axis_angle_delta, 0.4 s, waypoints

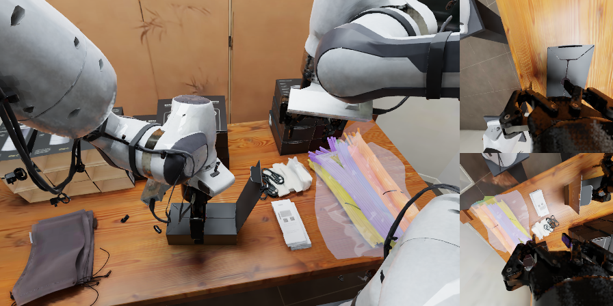R 345 -254 279, 9 -3 -100, 34 94 0, 70. L 275 9 73, -20 4 -98, 97 -16 -20, 81. Camera -117 6 720, 70 -12 -70, -17 -99 0

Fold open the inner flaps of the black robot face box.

right position: 0.0 0.0 0.0; gripper: 7.0
left position: 0.0 0.1 -1.6; rotation: -0.85 0.16 -0.51 0.3; gripper: 8.0
